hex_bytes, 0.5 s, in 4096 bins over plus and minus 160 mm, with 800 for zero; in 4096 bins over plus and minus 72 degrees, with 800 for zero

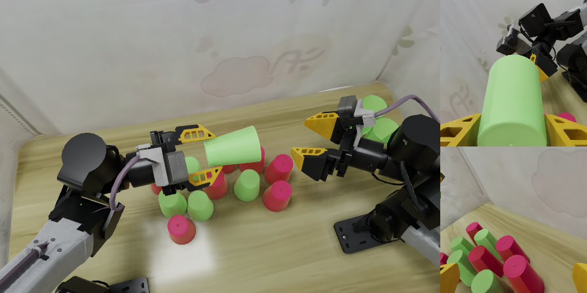R 161 539 244, -90 19 40, 44 36 82, 87. L -13 468 184, 97 0 22, 21 36 -91, 44. Camera 713, 0 92 38, 100 0 0

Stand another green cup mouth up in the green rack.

A6247D962AB77FBA4B11280E7F88068077F9804A26
